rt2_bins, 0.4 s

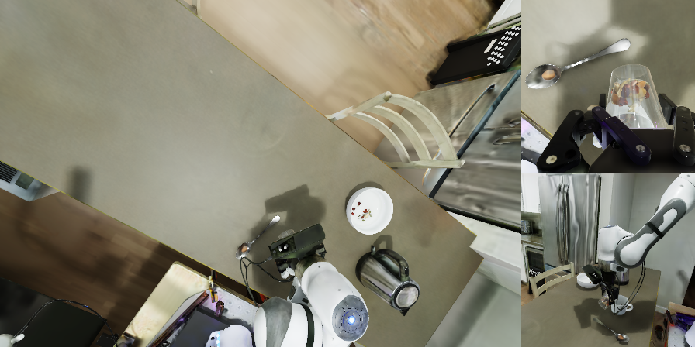R 440 91 101, -4 -5 -100, 81 -58 0, 69. Camera 576 465 771, -1 -24 -97, 57 -80 19

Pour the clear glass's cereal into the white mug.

0 128 128 128 128 128 128 173
